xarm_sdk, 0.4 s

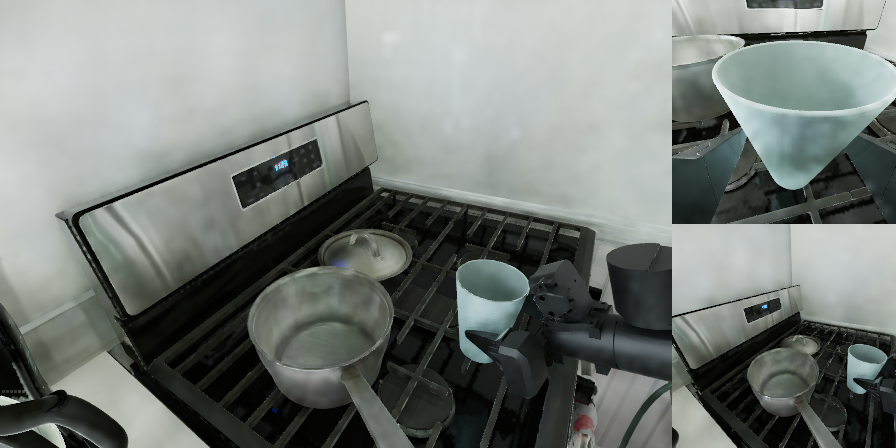R 350 -71 130, 91 -19 -37, -20 -98 -1, 86. Camera 293 332 496, 53 -69 -49, -82 -57 -7
arm.set_servo_cartesian([350.0, -70.6, 129.7, -178.7, -68.5, -12.9])
arm.set_gripper_position(850)

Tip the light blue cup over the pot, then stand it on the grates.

arm.set_servo_cartesian([352.6, -71.3, 129.2, -178.7, -68.5, -12.9])
arm.set_gripper_position(446)
